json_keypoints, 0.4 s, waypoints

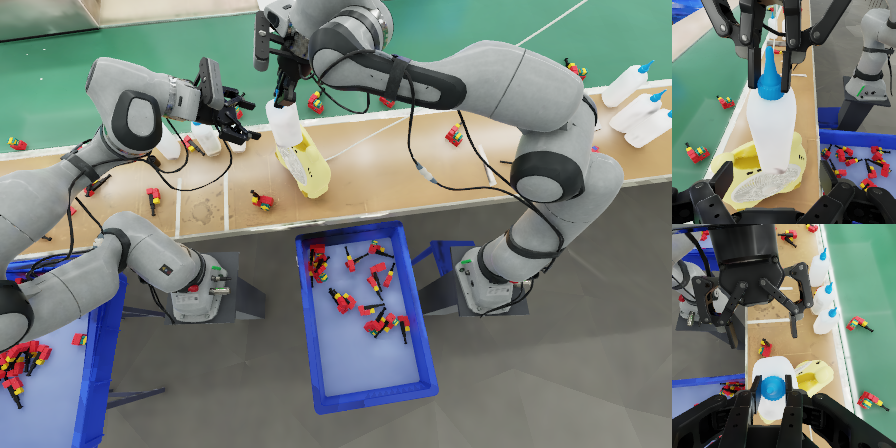R 333 147 487, -2 42 -91, 100 3 -1, 28. L 313 211 423, 14 -75 -65, -98 -20 2, 90. Camera -221 25 1179, 32 -1 -95, -3 -100 0
{"right": {"points": [335.2, 96.6, 596.3, 308.8, 146.0, 487.5, 357.0, 147.4, 487.1]}, "left": {"points": [296.0, 300.7, 501.3, 259.2, 200.1, 424.4, 366.5, 222.2, 422.2]}}

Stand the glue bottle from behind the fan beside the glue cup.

{"right": {"points": [334.0, 94.0, 596.4, 322.1, 143.6, 487.3, 342.2, 144.1, 487.2]}, "left": {"points": [308.3, 264.3, 496.9, 271.0, 164.0, 419.7, 378.6, 183.2, 420.2]}}
